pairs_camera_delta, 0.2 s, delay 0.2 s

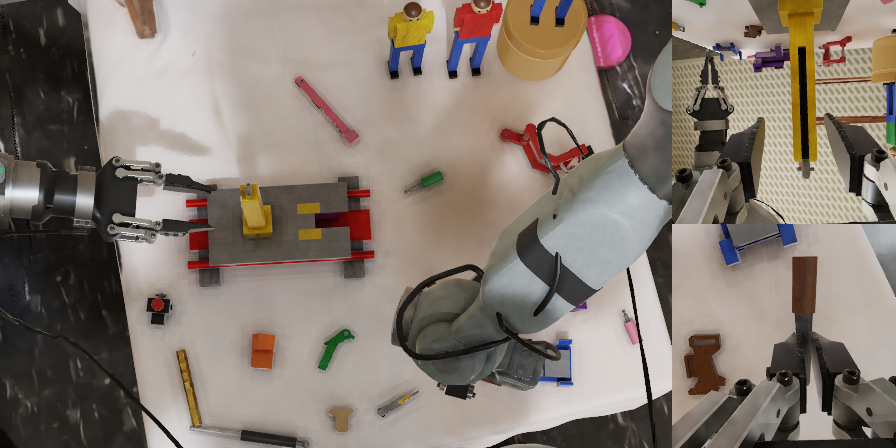R 152 172 1300, 10 26 96, -29 93 -22, 9. L -148 -18 1238, 96 9 27, 2 -96 27, 38. Camera 1359, 0 -24 -97

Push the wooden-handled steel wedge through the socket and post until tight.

R: position x=-15 y=+4 z=-5 rotation rx=-1.2 ry=-1.8 rz=+5.3 grip=-9 | L: position x=-1 y=+13 z=-5 rotation rx=-3.0 ry=-0.2 rz=-4.8 grip=-1
